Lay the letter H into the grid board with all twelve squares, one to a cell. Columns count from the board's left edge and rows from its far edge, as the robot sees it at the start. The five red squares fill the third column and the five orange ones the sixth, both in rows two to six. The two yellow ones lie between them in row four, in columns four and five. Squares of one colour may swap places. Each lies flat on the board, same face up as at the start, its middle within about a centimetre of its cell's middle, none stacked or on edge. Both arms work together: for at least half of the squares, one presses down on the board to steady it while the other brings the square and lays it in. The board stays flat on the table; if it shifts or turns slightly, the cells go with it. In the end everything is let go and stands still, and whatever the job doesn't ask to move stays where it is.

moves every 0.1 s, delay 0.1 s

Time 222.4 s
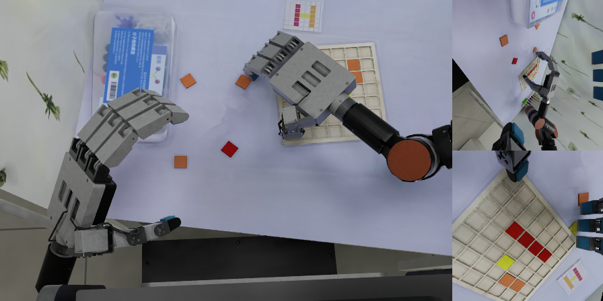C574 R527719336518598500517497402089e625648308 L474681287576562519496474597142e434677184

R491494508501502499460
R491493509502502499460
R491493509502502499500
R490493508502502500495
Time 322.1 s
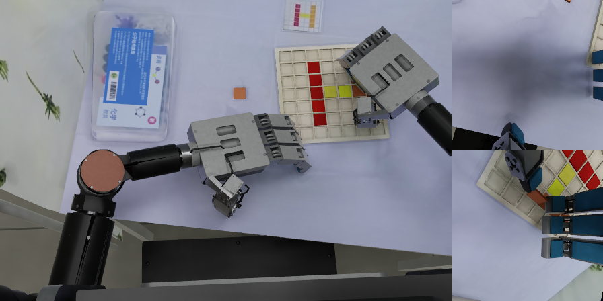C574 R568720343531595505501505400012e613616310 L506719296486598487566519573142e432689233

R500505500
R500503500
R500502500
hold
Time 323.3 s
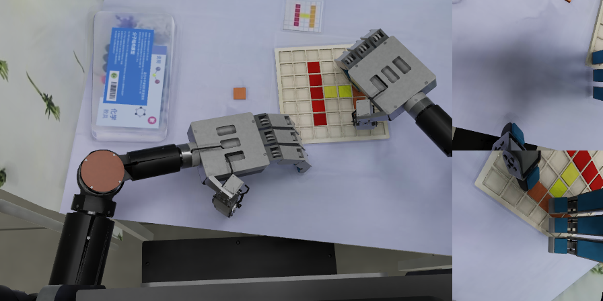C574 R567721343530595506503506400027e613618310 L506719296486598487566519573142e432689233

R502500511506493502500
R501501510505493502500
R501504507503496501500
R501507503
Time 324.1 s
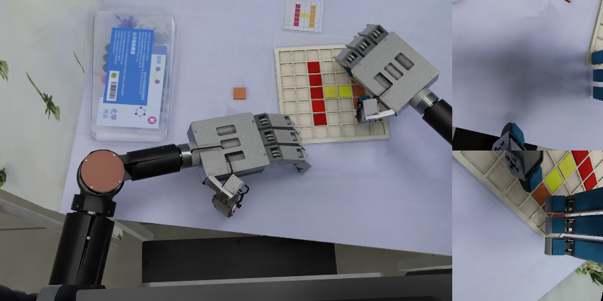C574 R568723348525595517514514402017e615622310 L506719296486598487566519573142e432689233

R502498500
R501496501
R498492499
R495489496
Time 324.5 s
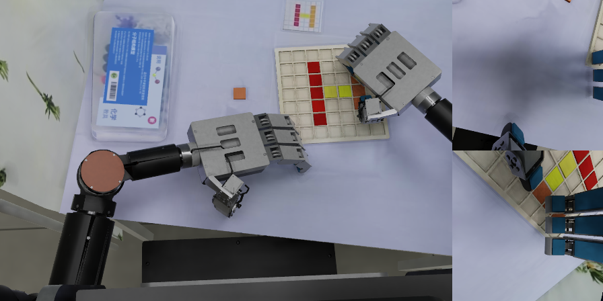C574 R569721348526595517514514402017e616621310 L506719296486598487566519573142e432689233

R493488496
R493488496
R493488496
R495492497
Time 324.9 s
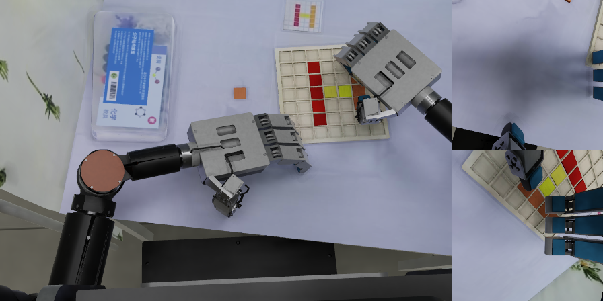C574 R566716346526595517514514402017e615617310 L506719296486598487566519573142e432689233

R498497499
hold
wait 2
R492500503e499500500
R473502512500497500500e495504501
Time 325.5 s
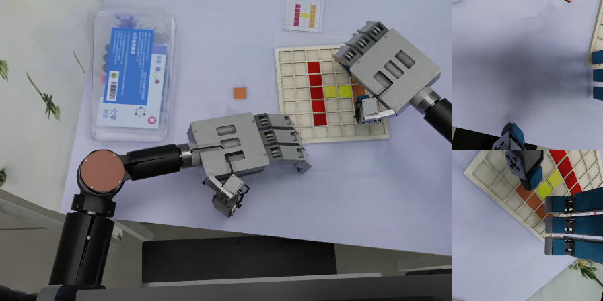C574 R565715346526595517514514402017e614616310 L506719296486598487566519573142e432689233

R455503521500495501500e492509502
R447500528500496502500e491513502
R450497532e492513502
R462495529e493512501
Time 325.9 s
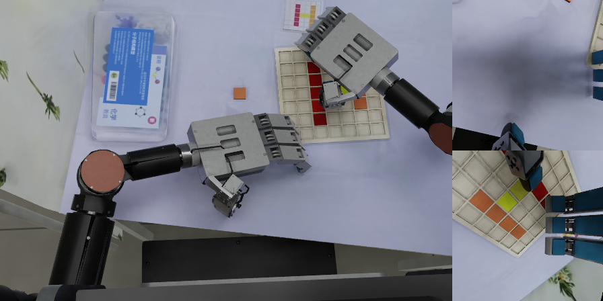C574 R543716357524595518519514403018e611620310 L506719296486598487566519573142e432689233

R478496518e496507501
R492498507e498503500
hold
hold
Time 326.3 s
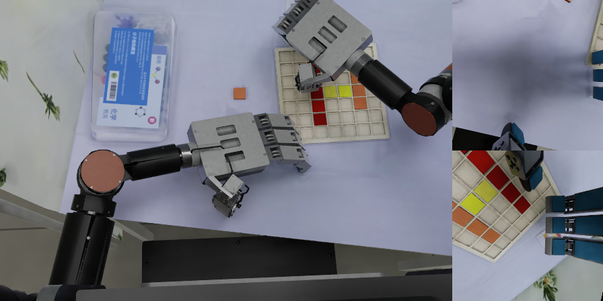C574 R537715362523596518519514403018e608623310 L506719296486598487566519573142e432689233

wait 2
R487503498500499499500e494506499
R456509493501496499500e479521497
R427512486501495501500e465536493
R418512481500496502500e459541487
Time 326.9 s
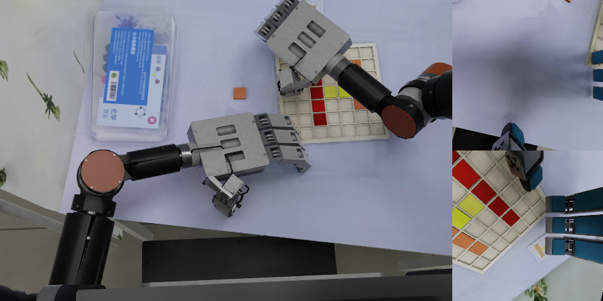C574 R524717359524595521523515404018e604628309 L506719296486598487566519573142e432689233

R430509481498498502500e463536485
R456506486e476523488
R483502494e490509495
R497500499
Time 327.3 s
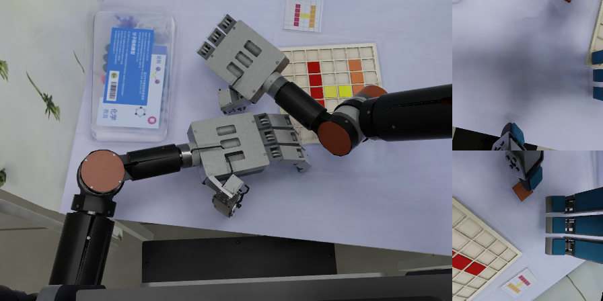C574 R500720352522596520525514404018e591641304 L506719296486598487566519573142e432689233

R500500500
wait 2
R502505503
R504510506
R502507503
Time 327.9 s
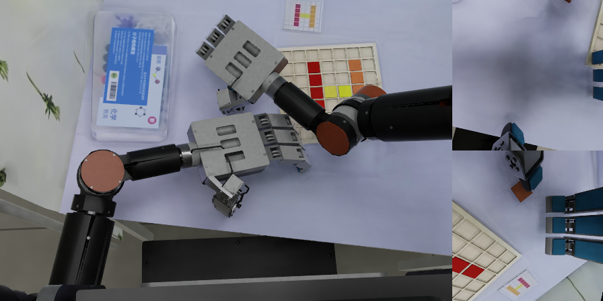C574 R500722353521596519525514404018e590642303 L506719296486598487566519573142e432689233

R500504500
R500504500
R500503500
Re504507500
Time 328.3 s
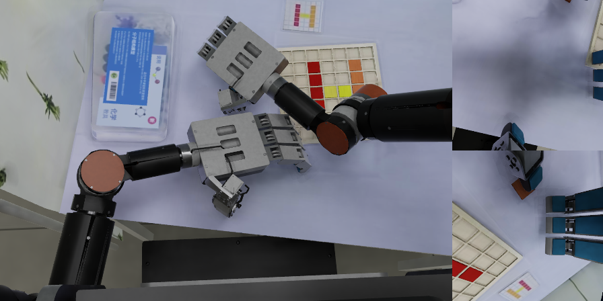C574 R501724354522596520525514404018e591644303 L506719296486598487566519573142e432689233

R505500501e509505502
R510501503
R512500505
R513500506
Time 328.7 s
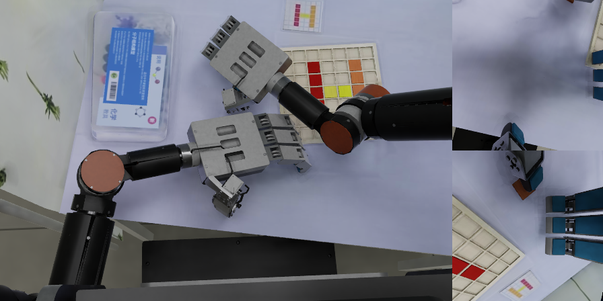C574 R503724354521596519525514404018e593645304 L506719296486598487566519573142e432689233

R514500506500499500500
R514500505
R510500504
R510500504
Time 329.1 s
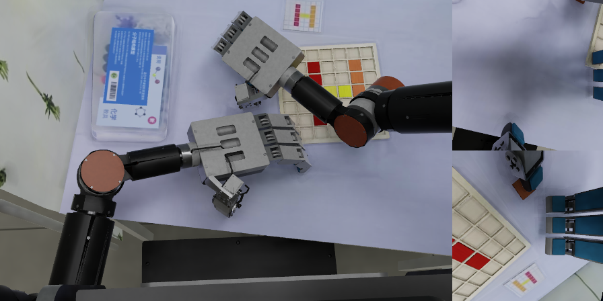C574 R509724357521596519526514404018e598643306 L506719296486598487566519573142e432689233

R512500505500499500500e513501503
R512500506e514501503
R511501505
R510501504500499499500
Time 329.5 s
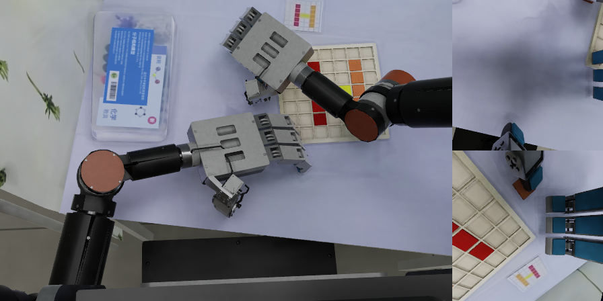C574 R513724359521596520527514405018e602643307 L506719296486598487566519573142e432689233

R509500503
R509499503
R507500503
R503500502
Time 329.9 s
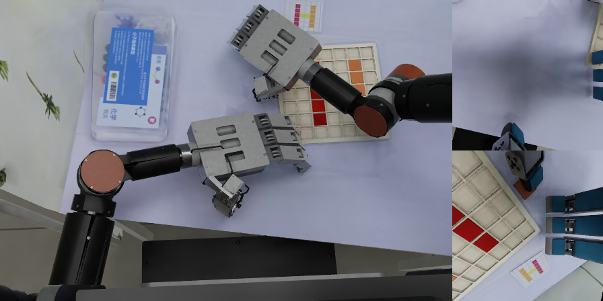C574 R516724360521596520528513405018e604642308 L506719296486598487566519573142e432689233

hold
R500497500
R500494500
R499495501500501504500
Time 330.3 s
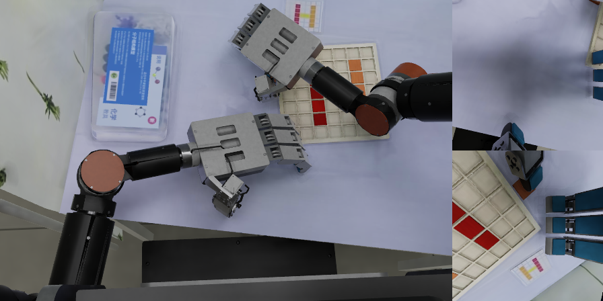C574 R517723360522596520528513405018e605641308 L506719296486598487566519573142e432689233

R497497501499503507500
R497500500499504507500
R497500500499503506500
R497500500499502505500
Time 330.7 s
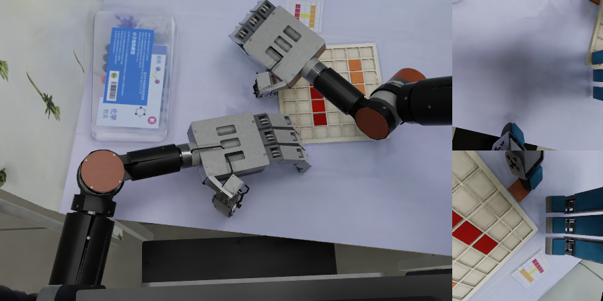C574 R515722360512598517522514404018e606644308 L506719296486598487566519573142e432689233

R497499500499502505500
R498499500499502504500
R498499500500502504500
R498500500500502504500e503509498
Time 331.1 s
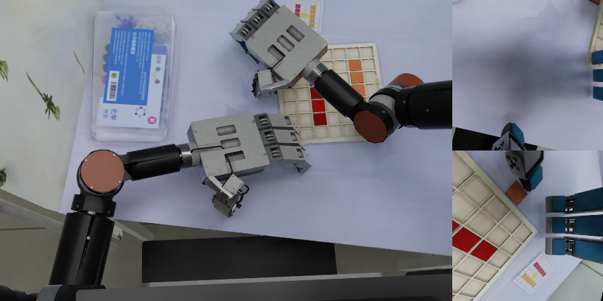C574 R514721361507598516518515403018e606646307 L506719296486598487566519573142e432689233

R498500500499502503500
hold
R499500500500501503500
R498499500500501504500
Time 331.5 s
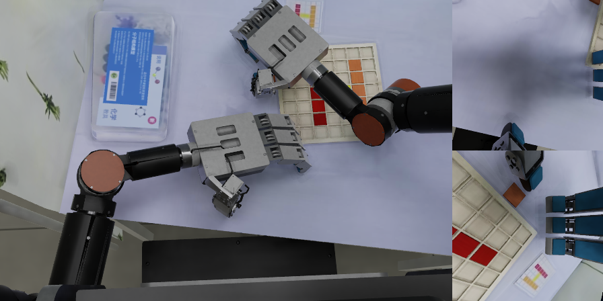C574 R514721361503599515515515402018e606648306 L506719296486598487566519573142e432689233

R498500500499502503500
R498500500499502504500
R498499500499501504500
R498499500500502503500
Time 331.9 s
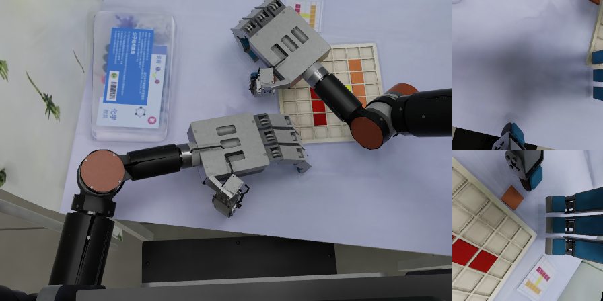C574 R513721361497599514512514402018e606650306 L506719296486598487566519573142e432689233

R498499500500502503500
R498500499
hold
hold
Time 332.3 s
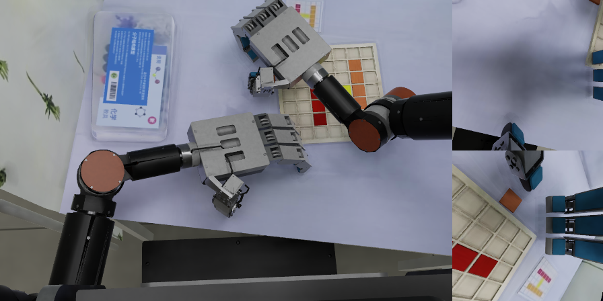C574 R512720361494599513510514401018e606652305 L506719296486598487566519573142e432689233

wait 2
R501506500
R503512500
R503510500
R501506500
R500504499
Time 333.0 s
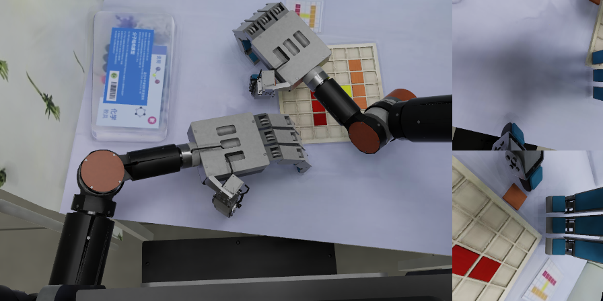C574 R513724361494599513510514401018e605654304 L506719296486598487566519573142e432689233

R504502499
R508501500
R507500501
R505500501
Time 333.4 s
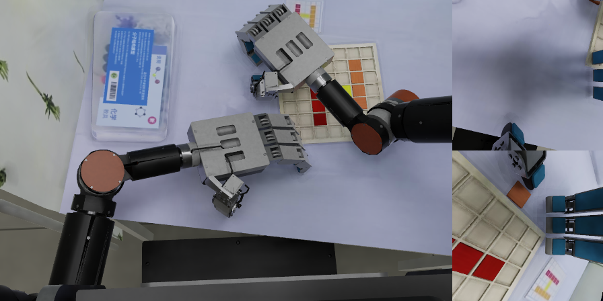C574 R514725361494599513510514401018e606654304 L506719296486598487566519573142e432689233

R503499500
R501498500
R501496500
R501494500
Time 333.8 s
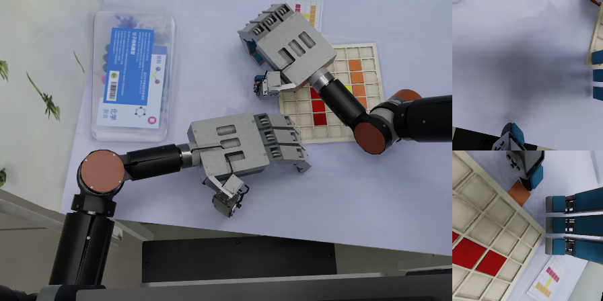C574 R515724361494599513510514401018e608653305 L506719296486598487566519573142e432689233

R502493501
R503492501
R505493501
R506494501
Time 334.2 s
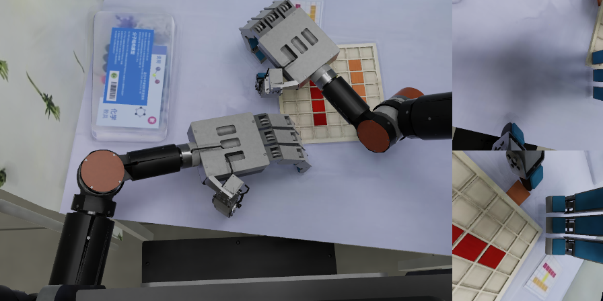C574 R516721361494599513510514401018e609651306 L506719296486598487566519573142e432689233

R506495501
R507496500
R507497500
R507498501
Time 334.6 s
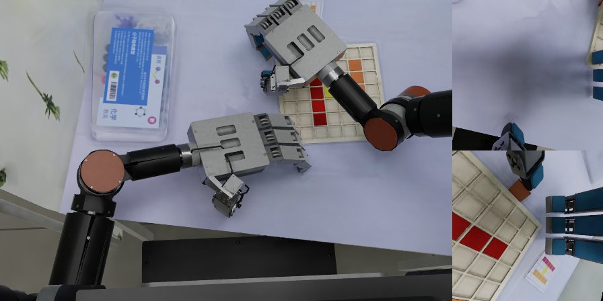C574 R519719361494599513510514401018e612649307 L506719296486598487566519573142e432689233

R506499501
R506499500
R503500500
hold
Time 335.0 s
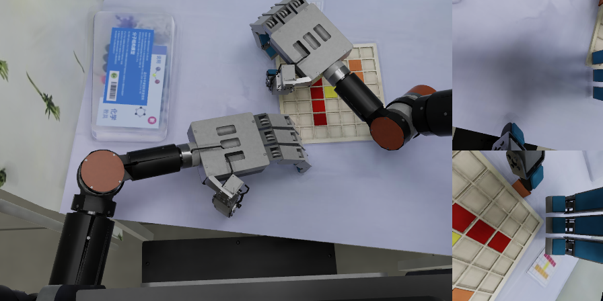C574 R521718361494599513510514401018e614648308 L506719296486598487566519573142e432689233

R500499500
R500497500
R501496500
R501496500
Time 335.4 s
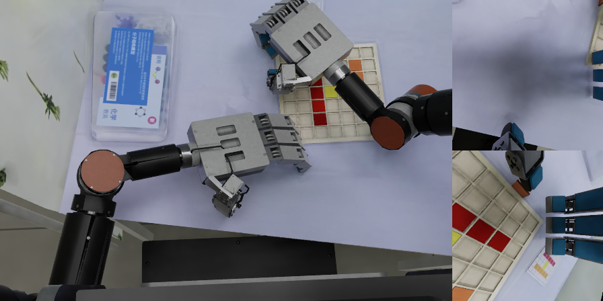C574 R521718361494599513510514401018e615648308 L506719296486598487566519573142e432689233

R501498498498502500511
R501500496497503499511
R501500495498503499505
R501500496498503499500
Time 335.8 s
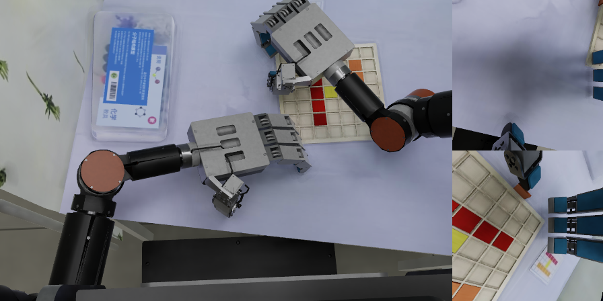C574 R522717360496599511506511401027e615647308 L506719296486598487566519573142e432689233

R500501496497502499500
R500500497
R501500497499501500500
R501500497499502499500
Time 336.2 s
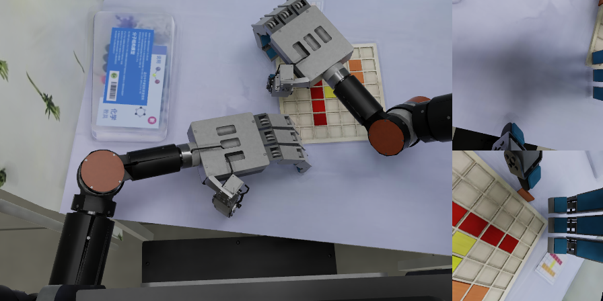C574 R522717358497600508504508400027e615647308 L506719296486598487566519573142e432689233

R500500497498502499500
R500500497
R500500498499501500500
R501500498499502499500
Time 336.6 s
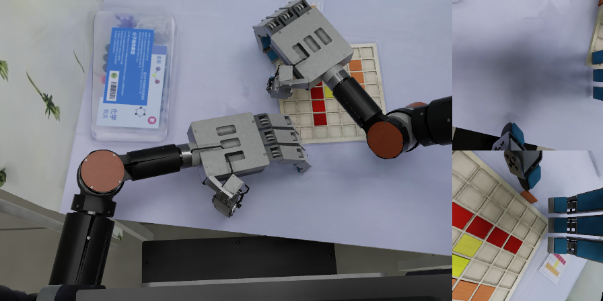C574 R523717357498600506502506400027e616647308 L506719296486598487566519573142e432689233

R501500498
R500500498499501500500
R500500497498501500500
R500500497498501499500
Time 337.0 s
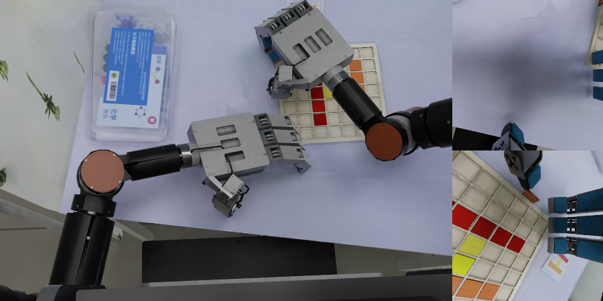C574 R523718356499600505500505400027e615647308 L506719296486598487566519573142e432689233

hold
R499498499
R500497500
R500498500
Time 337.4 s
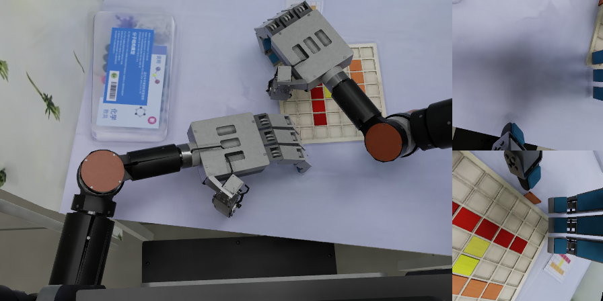C574 R523717356500600503499503400027e615647308 L506719296486598487566519573142e432689233

hold
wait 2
R500506501
R499511501
R499509500
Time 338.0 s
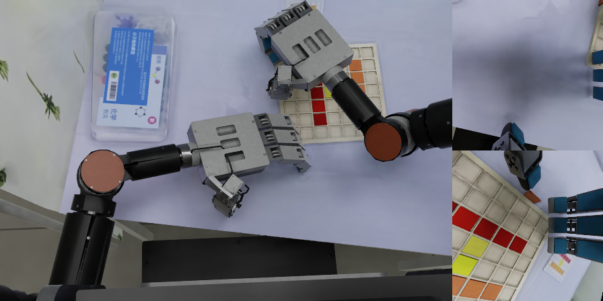C574 R523718356500600504499504400027e615647308 L506719296486598487566519573142e432689233

R500508499
R500509499
R500506500500501500493
R500502500500501500494
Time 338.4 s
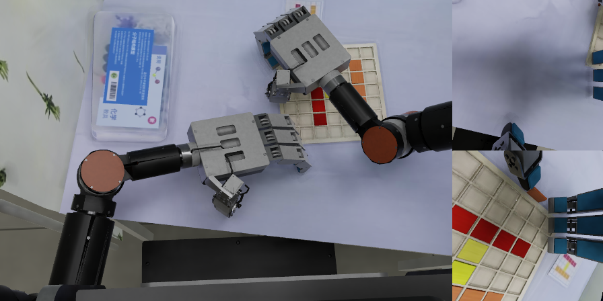C574 R523722356500600504499504400027e614650307 L506719296486598487566519573142e432689233

R499501499500500500486
R499500500500500500488
hold
hold
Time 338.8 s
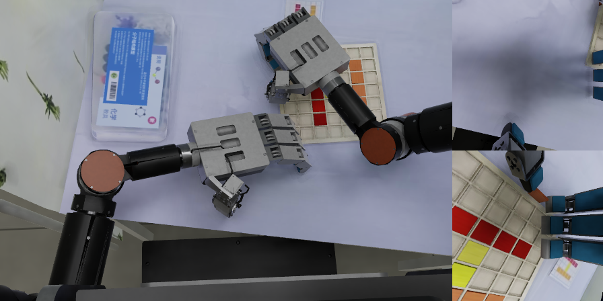C574 R523722356500600504498504400011e614650307 L506719296486598487566519573142e432689233

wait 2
R500499500
R500495500
R500491500
R501488500500500494500
